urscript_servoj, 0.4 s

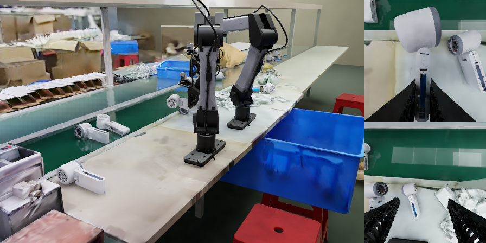R joints -26 67 60 -57 -16 -23, 265 -260 180, 50 7 -86, 2 -100 -7, 93. L joints -67 94 62 -49 -26 -62, 192 -77 81, 45 4 -89, -4 -100 -6, 20. Camera -411 1085 460, 46 -83 -33, -87 -49 0
servoj([-0.4528, 1.1712, 1.0425, -0.9891, -0.2860, -0.3998]) # right
rq_move(4) # right
servoj([-1.1647, 1.6441, 1.0892, -0.8515, -0.4493, -1.0856]) # left
rq_move(201) # left

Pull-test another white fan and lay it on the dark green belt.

servoj([-0.1921, 1.2654, 1.1655, -1.0897, -0.1988, -0.0299]) # right
rq_move(1) # right
servoj([-1.0889, 1.4843, 0.9382, -0.7627, -0.5504, -0.7703]) # left
rq_move(255) # left
